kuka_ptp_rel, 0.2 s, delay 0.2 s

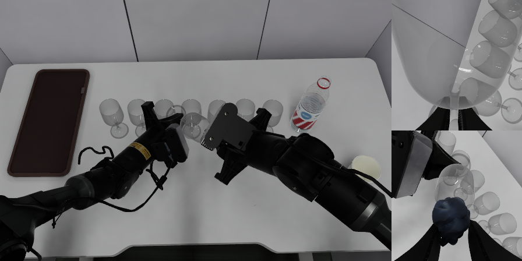R joints 45 79 -69 -8 44 -12, 282 -48 295, 54 41 -74, 79 -56 26, 24. L joints -35 97 -43 -1 -31 59, 383 43 192, 78 -54 -32, -53 -28 -80, 7. Camera -4 1 866, 47 0 -88, 0 -100 0

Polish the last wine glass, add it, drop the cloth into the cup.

R: PTP_REL {A1 -0.06, A2 0.59, A3 2.73, A4 -0.47, A5 -3.36, A6 0.58}
R: GRIP(0.0)
L: PTP_REL {A1 0.16, A2 -0.02, A3 0.01, A4 0.30, A5 0.06, A6 -0.09}
L: GRIP(0.0)
